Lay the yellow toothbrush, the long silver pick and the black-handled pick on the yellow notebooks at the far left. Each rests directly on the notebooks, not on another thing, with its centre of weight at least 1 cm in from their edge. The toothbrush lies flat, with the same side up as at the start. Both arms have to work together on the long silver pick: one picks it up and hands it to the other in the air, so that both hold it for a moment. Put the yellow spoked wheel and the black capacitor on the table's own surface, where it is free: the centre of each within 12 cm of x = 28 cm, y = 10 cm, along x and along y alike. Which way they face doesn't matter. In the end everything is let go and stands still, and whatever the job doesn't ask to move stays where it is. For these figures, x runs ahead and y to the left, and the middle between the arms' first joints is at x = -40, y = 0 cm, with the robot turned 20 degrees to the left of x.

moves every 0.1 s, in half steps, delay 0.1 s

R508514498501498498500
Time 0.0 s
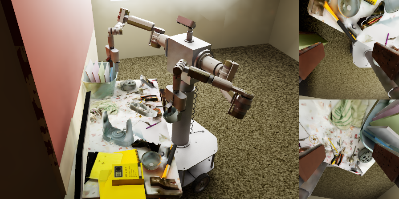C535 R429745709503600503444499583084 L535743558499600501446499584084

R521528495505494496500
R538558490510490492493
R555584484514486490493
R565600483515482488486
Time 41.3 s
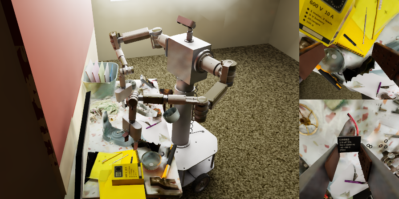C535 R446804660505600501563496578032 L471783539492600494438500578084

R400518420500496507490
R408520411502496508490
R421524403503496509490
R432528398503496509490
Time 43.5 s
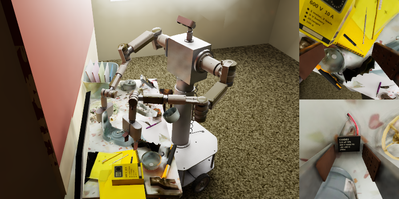C535 R417823629496600504559499581046 L471783539492600494438500578084

R502446508
R499430519
R501420549498498499523
R504418575497498498523
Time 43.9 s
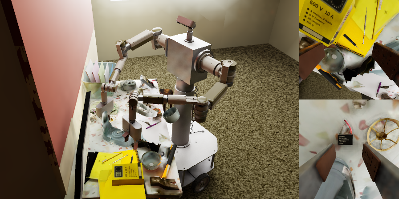C535 R420809634497600503558499581064 L471783539492600494438500578084

R501422595497500498520
R503424602497502498515
R502432593
R500440585498500499500
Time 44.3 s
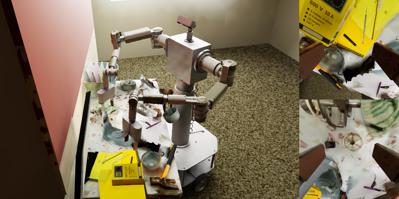C535 R421793654498600501559500581084 L471783539492600494438500578084

R500456560
R499470540
R499484523498502499500
R502490511
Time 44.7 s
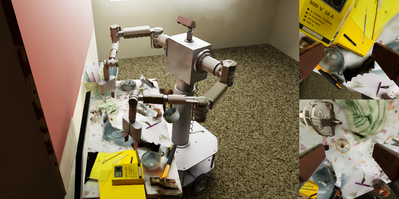C535 R422786664500600500558500581084 L471783539492600494438500578084

R500496507
hold
hold
hold
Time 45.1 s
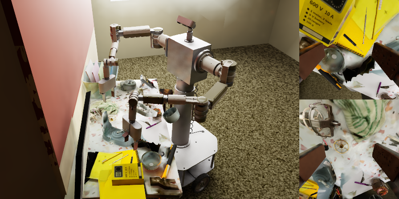C535 R421785665500600500559500581084 L471783539492600494438500578084

hold
hold
hold
hold
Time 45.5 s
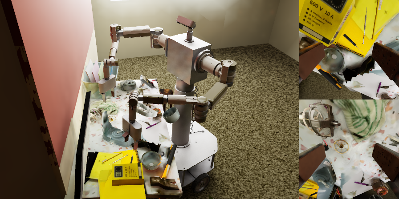C535 R421785665500600500559500581084 L471783539492600494438500578084

hold
hold
hold
hold
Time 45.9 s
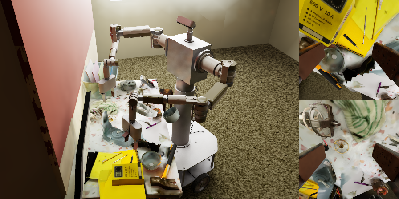C535 R421785665500600500559500581084 L471783539492600494438500578084

hold
hold
hold
hold
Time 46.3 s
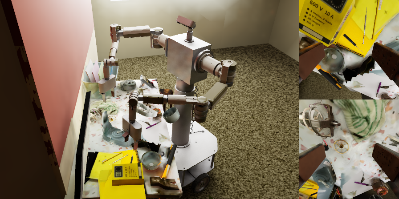C535 R421785665500600500559500581084 L471783539492600494438500578084

done
